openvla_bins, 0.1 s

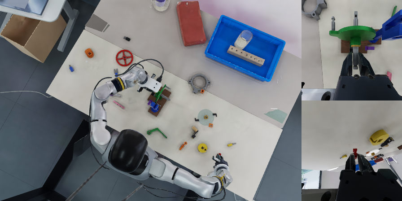R 335 273 1394, 8 -43 90, -85 -51 -17, 7. L 11 -52 1418, 42 38 82, -52 85 -13, 12. Camera 1468, 0 -17 -98

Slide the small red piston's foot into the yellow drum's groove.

127 126 129 128 120 140 0 128 128 128 128 128 128 0
